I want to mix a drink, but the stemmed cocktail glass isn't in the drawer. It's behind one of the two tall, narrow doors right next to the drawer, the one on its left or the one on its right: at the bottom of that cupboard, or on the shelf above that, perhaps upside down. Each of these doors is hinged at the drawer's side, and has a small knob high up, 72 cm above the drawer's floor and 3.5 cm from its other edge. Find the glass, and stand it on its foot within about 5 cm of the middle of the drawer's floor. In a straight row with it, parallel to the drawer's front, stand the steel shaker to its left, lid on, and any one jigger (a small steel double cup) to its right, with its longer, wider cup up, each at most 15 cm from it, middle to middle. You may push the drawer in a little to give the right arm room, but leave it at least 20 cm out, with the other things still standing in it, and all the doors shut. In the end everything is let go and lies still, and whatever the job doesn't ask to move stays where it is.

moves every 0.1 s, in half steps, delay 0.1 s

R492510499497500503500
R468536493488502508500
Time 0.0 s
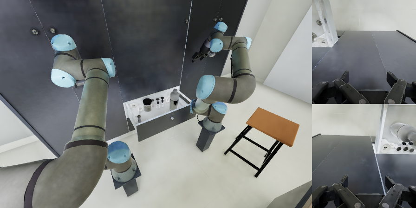C539 R585603514477587543413501451087 L390603411477587544412500452088

R436574482474506515500
R409606469462508519500
R396622452453510519500
R396626437451510514500
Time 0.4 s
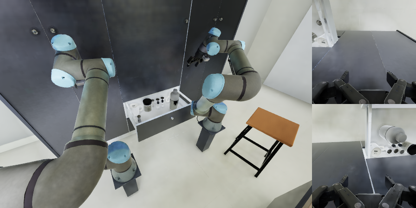C539 R573616510470591529411485456087 L390603411477587544412500452088

R405616428453510509500
R425596432460508503500
R452562454473506502500
R479530478487504501500
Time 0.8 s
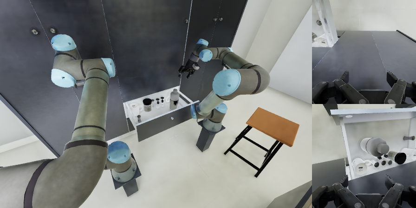C539 R556637497466594503410469468087 L390603411477587544412500452088

R494508493
hold
hold
hold
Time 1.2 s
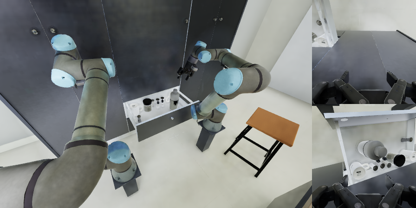C539 R556638496466594502410468470087 L390603411477587544412500452088

R498512499493504501500
R498546495472520506500
R497586486442540508500
R496616474415560512500
R493622465396574511500
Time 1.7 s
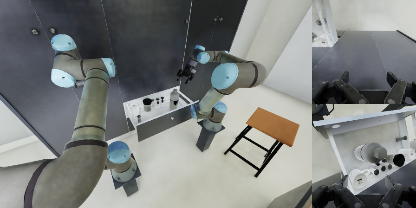C539 R555651493460590482409460500087 L390603411477587544412500452088

R489614459387580507500
R487592458386578502500
R485568463395568502500
R487544475413556501500
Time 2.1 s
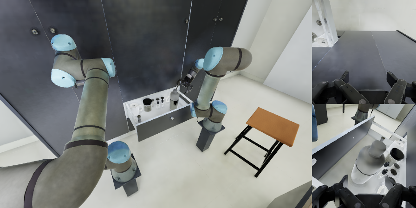C539 R553669486440563450427482565087 L390603411477587544412500452088

R491524485442534499500
R496510494475516498500
R498502499494504500500
hold
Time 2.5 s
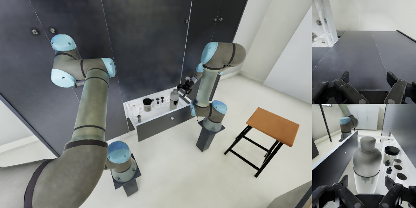C539 R551672484432550446438500578087 L390603411477587544412500452088

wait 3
R493506495
R485512489
R477518482
R475518481
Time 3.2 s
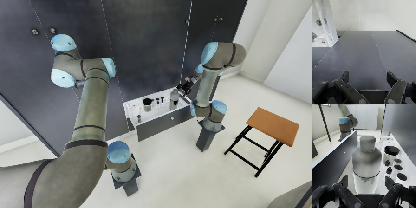C539 R549673482432550446438500578087 L390603411477587544412500452088

R475518481
R477516482
R477516482
R484512487
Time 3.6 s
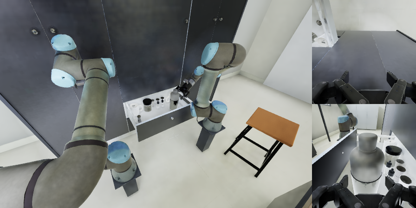C539 R545676479432550446438500578087 L390603411477587544412500452088

R482514486
R481514483
R476518479
R484512487
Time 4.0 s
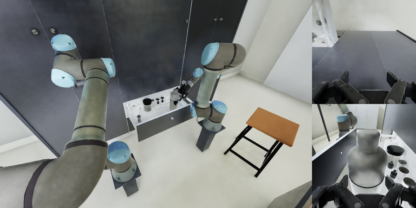C539 R542678477432550446438500578087 L390603411477587544412500452088

R489510491
R489508491
R491508490500500500460
R494504493500500500460
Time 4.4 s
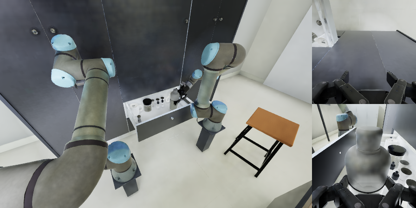C539 R539680475432550446438500578087 L390603411477587544412500452088

R499502497500500500460
R499502497500498500460
R501492498500498500460
R501482498500498500460
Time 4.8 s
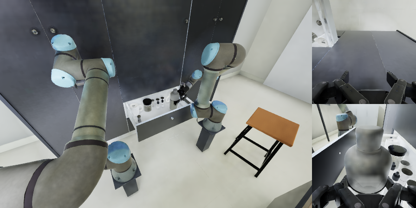C539 R539680475432550446438500578085 L390603411477587544412500452088

R501470498
R500468500
R500466500
R500466500
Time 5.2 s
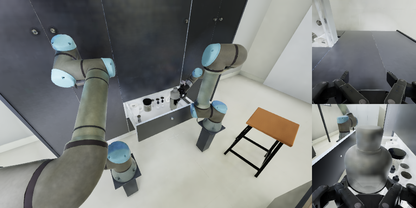C539 R539676475432550446437500578085 L390603411477587544412500452088

R500466500
R500466500
R500466500
R500466500
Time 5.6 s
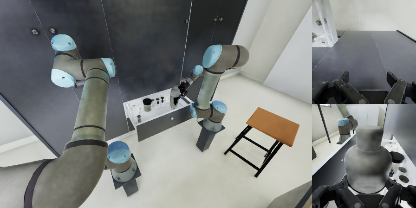C539 R539670475432550446437500578085 L390603411477587544412500452088

R500478500
R500490500
hold
hold
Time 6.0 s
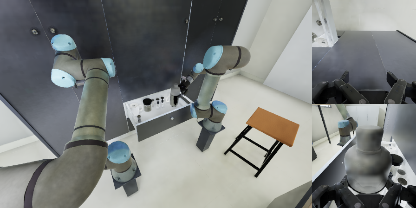C539 R539666475432550446437500578085 L390603411477587544412500452088

hold
R490502498
R467510491502502496490
R434518477502504496490
R407524457502506496490
R390518441
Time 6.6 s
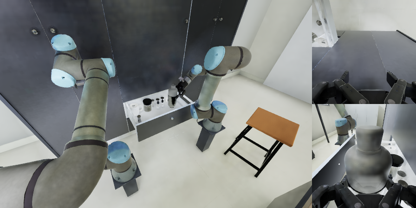C539 R529669471432552448439500579085 L390603411477587544412500452088

R389510428499504502490
R399502419496502505490
R423498425495500507490
R451496447496500505490
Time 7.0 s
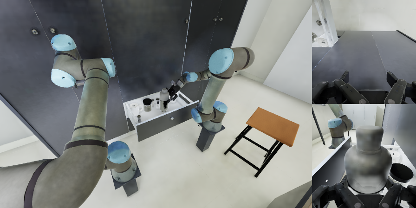C539 R513670459431550448440500580085 L390603411477587544412500452088

R478498476
R494500493
hold
hold
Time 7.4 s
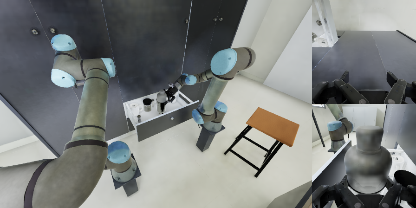C539 R508669455430548448440500580085 L390603411477587544412500452088

hold
R494502500
R479504498501498498490
R455508494
R433508489502498496490
R420508479
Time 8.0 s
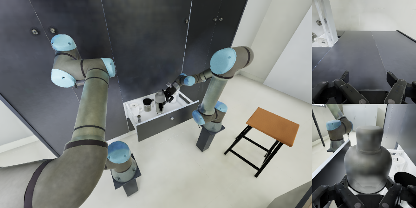C539 R503670454431549447439500580085 L390603411477587544412500452088

R416506472501498498490
R421504465
R434502466500496500490
R457500473
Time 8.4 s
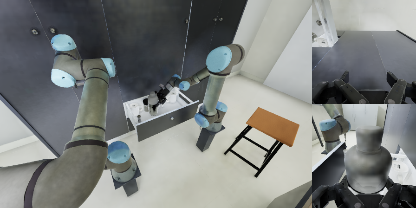C539 R487671448432550447438501579085 L390603411477587544412500452088

R481500488
R494500498
hold
hold
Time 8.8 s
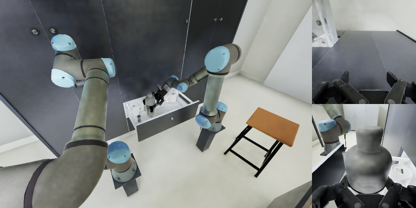C539 R485671446433550446438501578085 L390603411477587544412500452088

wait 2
R499512502
R499524502
R500534500
R503534499
R503524499
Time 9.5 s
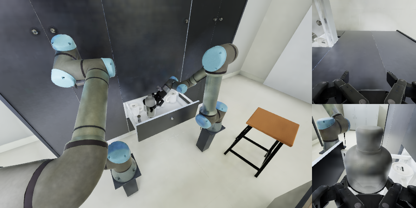C539 R485676447432550446438500578085 L390603411477587544412500452088

R503518499
R500516500
R501516498
R500512500
